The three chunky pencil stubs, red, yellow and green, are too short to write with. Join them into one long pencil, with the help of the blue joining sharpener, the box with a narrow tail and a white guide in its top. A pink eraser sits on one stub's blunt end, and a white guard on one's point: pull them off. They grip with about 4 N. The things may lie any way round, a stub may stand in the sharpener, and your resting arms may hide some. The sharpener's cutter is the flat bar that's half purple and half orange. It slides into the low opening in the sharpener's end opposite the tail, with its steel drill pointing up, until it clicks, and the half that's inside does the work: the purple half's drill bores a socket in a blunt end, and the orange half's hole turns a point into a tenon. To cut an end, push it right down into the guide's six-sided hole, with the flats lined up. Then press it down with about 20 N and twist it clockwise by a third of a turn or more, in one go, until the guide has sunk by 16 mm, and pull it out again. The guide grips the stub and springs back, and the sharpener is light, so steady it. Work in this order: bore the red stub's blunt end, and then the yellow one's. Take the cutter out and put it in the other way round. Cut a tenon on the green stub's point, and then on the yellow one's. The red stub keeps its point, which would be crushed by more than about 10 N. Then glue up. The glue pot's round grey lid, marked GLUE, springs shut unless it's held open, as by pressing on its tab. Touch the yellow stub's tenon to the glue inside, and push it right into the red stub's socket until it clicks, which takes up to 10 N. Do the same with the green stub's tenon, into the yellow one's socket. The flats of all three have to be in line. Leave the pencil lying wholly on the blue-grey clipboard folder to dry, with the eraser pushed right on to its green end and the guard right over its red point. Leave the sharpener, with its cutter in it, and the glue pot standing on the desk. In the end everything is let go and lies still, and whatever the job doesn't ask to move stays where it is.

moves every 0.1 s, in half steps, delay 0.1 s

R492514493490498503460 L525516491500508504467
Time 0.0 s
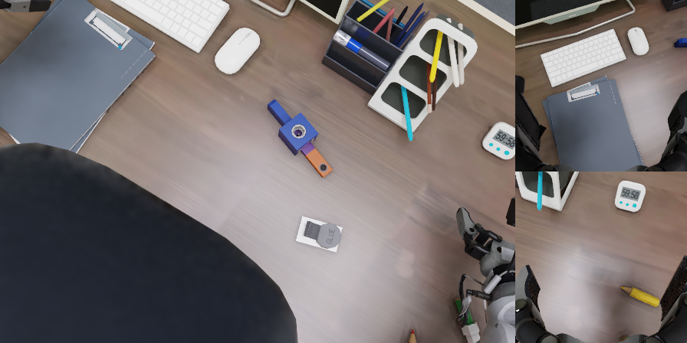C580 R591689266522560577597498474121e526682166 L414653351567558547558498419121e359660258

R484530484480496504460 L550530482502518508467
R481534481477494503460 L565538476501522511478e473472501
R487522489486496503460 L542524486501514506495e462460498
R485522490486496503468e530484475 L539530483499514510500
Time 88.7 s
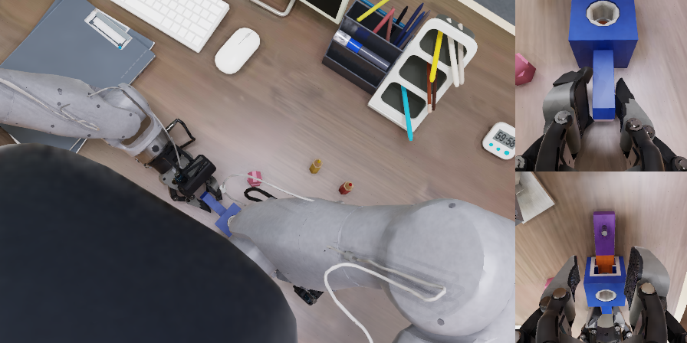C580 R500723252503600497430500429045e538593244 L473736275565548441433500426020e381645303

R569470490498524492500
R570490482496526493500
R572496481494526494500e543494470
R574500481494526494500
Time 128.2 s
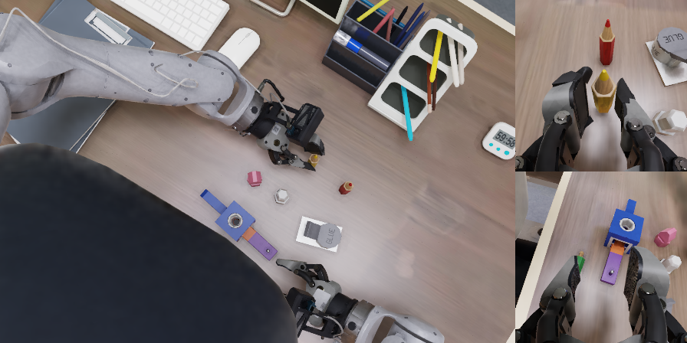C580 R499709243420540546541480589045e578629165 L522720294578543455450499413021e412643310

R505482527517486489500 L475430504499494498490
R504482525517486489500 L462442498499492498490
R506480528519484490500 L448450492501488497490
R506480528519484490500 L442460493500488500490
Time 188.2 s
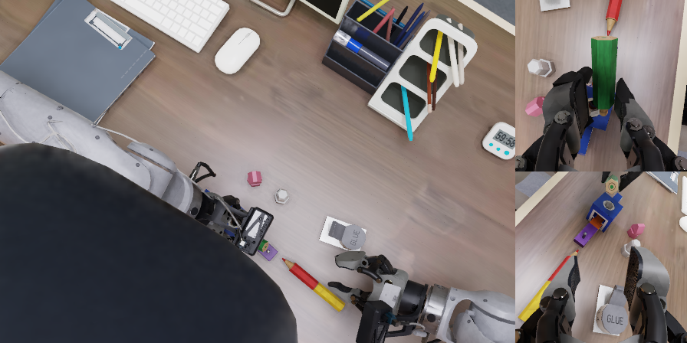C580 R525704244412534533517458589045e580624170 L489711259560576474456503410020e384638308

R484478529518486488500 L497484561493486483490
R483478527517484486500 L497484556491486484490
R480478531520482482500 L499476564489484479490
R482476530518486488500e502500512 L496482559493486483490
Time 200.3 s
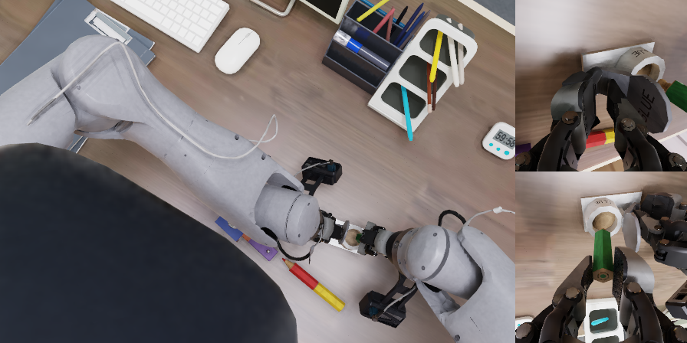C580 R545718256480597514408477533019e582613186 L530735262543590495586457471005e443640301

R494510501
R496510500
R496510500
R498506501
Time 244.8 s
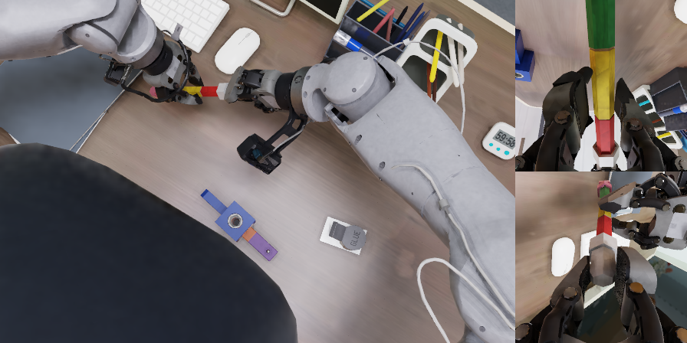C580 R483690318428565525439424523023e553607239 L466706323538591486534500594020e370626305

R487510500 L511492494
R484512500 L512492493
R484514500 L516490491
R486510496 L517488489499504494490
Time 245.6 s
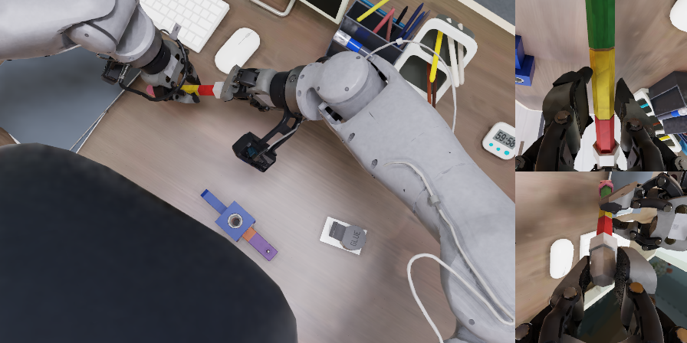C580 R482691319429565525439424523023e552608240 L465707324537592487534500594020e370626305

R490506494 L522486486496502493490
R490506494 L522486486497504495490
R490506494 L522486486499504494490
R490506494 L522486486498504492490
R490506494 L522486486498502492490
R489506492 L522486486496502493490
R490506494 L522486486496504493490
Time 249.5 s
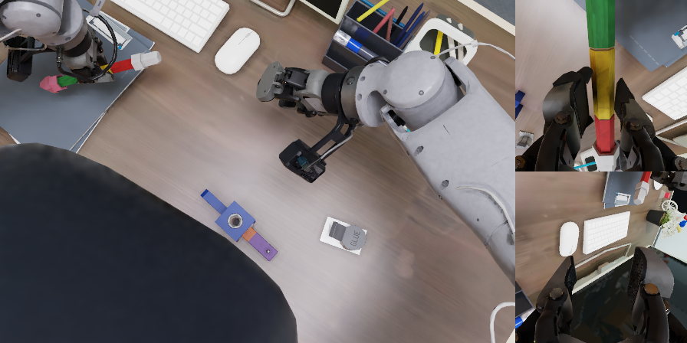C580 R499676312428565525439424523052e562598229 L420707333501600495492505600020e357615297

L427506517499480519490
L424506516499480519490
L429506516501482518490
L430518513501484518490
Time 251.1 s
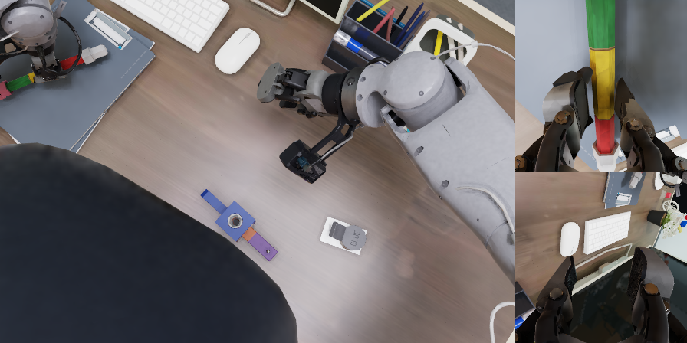C580 R499676312428565525439424523052e562598229 L389727341475597493465498594020e359621298

L496520497
L496518497
L496514497
L499514498
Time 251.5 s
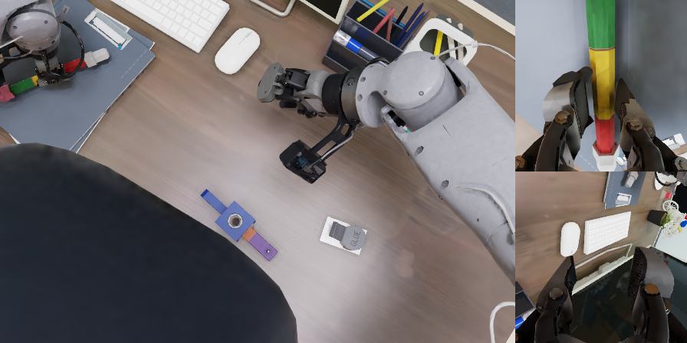C580 R499676312428565525439424523052e562598229 L389730341475597492465498594020e360623298

L499514498
L499514498
L496510497
L497506499
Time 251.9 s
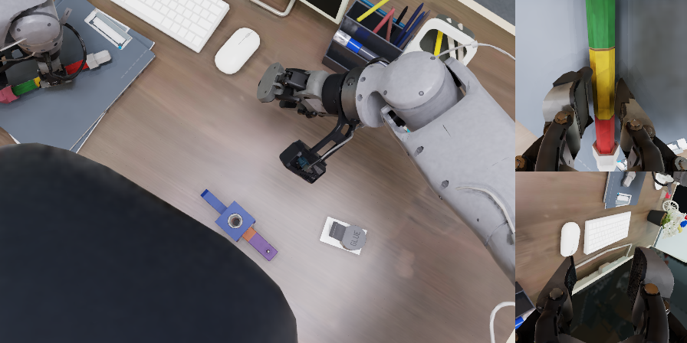C580 R499676312428565525439424523052e562598229 L389733341475597492465498594020e361624299

L497504499
hold
hold
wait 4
L499500498500498500527
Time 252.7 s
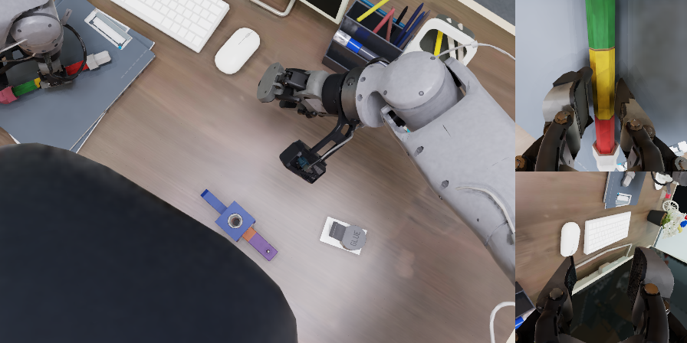C580 R499676312428565525439424523052e562598229 L389733341475597492465498594020e361625299

L499500498500498500527
L499500498500500500522
L500500500500500500505
hold
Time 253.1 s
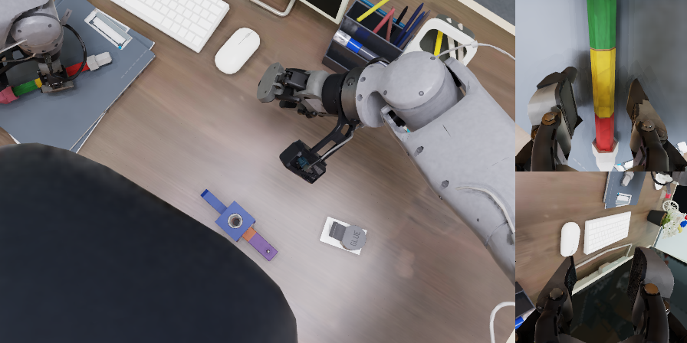C580 R499676312428565525439424523052e562598229 L389733341475597492464498593045e361624299

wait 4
L502456499
L504414498
L522392506
L537396505
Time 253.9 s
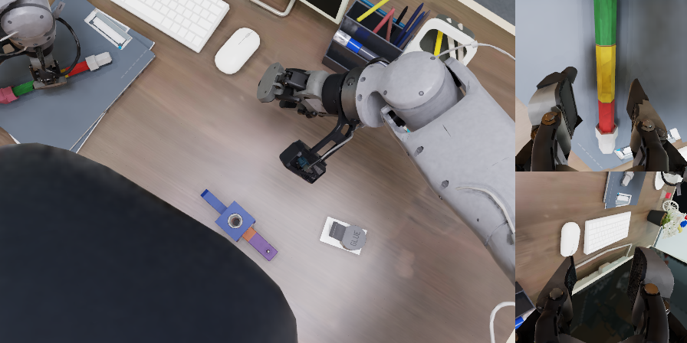C580 R499676312428565525439424523052e562598229 L388723340474596491464499593045e358620297

L549400506
L551402506
L535440506
L516478505
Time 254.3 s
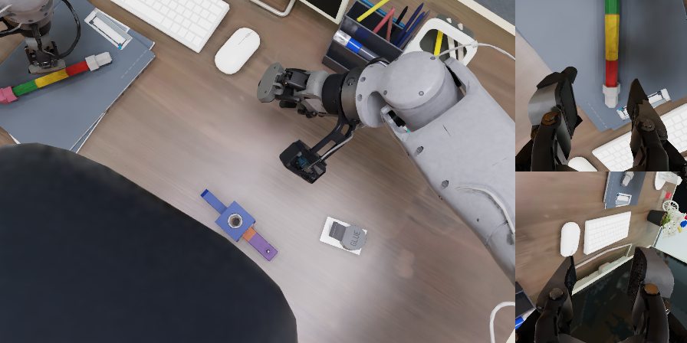C580 R499676312428565525439424523052e562598229 L396705340474596491464499593045e357616297

hold
hold
hold
hold
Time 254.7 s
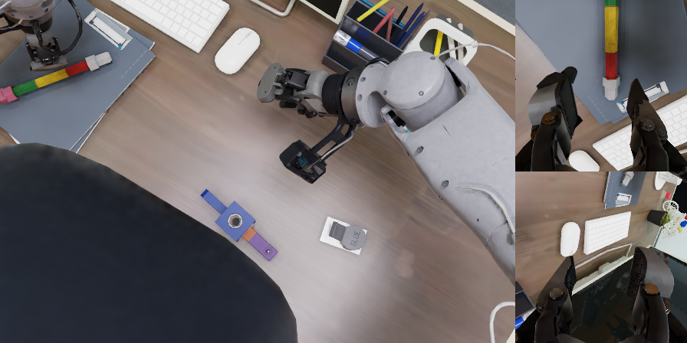C580 R499676312428565525439424523052e562598229 L397703340475596492464498593045e357615297

hold
hold
hold
hold
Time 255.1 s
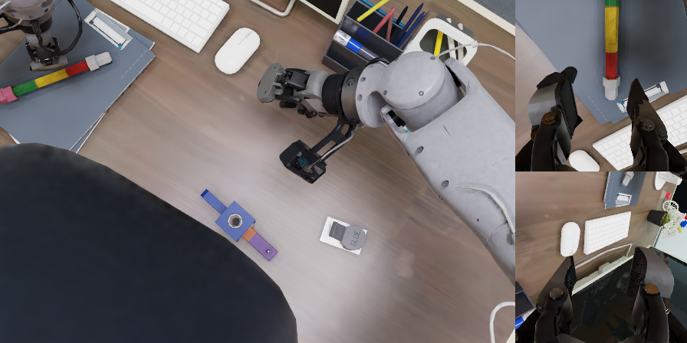C580 R499676312428565525439424523052e562598229 L397703340475596492464498593045e357615297

hold
hold
hold
hold
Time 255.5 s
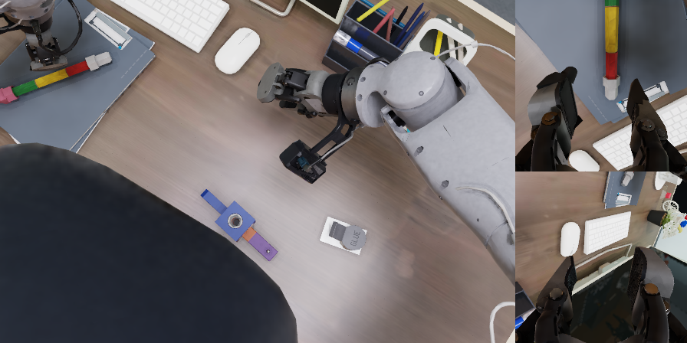C580 R499676312428565525439424523052e562598229 L397703340475596492464498593045e357615297

done
